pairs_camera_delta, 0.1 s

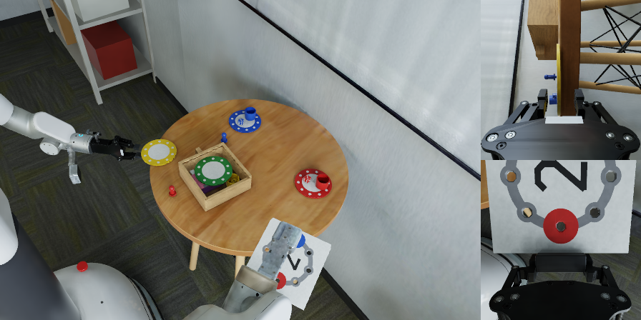R 55 282 796, 19 32 93, 88 37 -30, 50. L -324 -28 1224, 99 13 -4, -6 65 75, 30. Camera 911, 2 -66 -75

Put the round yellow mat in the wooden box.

R: position x=+0 y=+0 z=+0 grip=-42 | L: position x=+9 y=-1 z=-1 rotation rx=+0.0 ry=+0.1 rz=+0.0 grip=-1
